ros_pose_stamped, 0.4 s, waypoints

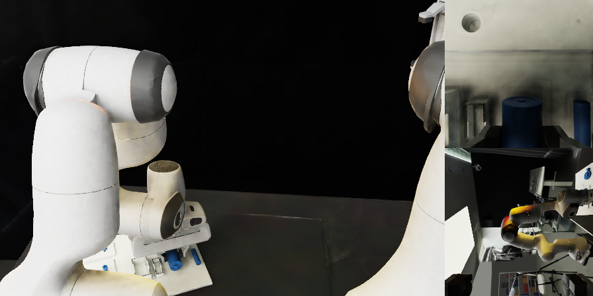R 401 -310 615, -40 91 -10, 4 -10 -99, 78. L 395 189 39, -1 -1 -100, 37 -93 1, 32. Camera -387 31 880, 84 3 -54, 4 -100 0
right_pose: {position: {x: 0.4013, y: -0.3103, z: 0.6152}, orientation: {x: -0.727, y: -0.153, z: 0.139, w: 0.654}}
right_gripper: {position: 0.0780}
left_pose: {position: {x: 0.3955, y: 0.1885, z: 0.0390}, orientation: {x: 0.982, y: 0.186, z: -0.009, w: 0.005}}
left_gripper: {position: 0.0324}

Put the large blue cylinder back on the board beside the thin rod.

right_pose: {position: {x: 0.4014, y: -0.3103, z: 0.6153}, orientation: {x: -0.728, y: -0.153, z: 0.139, w: 0.654}}
left_pose: {position: {x: 0.3994, y: 0.1868, z: 0.0340}, orientation: {x: 0.982, y: 0.191, z: -0.001, w: 0.001}}
left_gripper: {position: 0.0226}
